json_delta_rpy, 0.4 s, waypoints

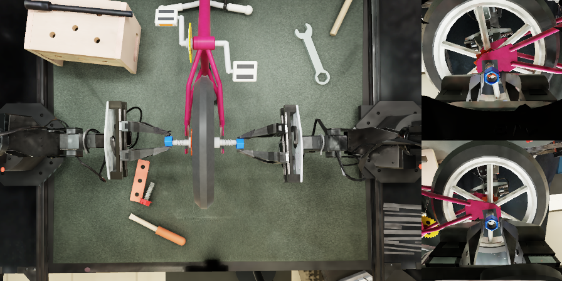R -5 -62 179, 0 100 0, -99 0 13, 19. L 1 89 181, 1 -100 0, 100 1 6, 19. Camera -4 5 704, 1 -1 -100, -1 -100 1

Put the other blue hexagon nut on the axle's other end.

{"right": {"position": {"x": 3.1, "y": 14.9, "z": -0.8}, "rotation": {"roll": -0.1, "pitch": 0.2, "yaw": -0.2}, "grip": 0.21}, "left": {"position": {"x": -2.3, "y": -14.2, "z": -0.6}, "rotation": {"roll": -0.1, "pitch": -0.6, "yaw": -0.2}, "grip": 0.21}}
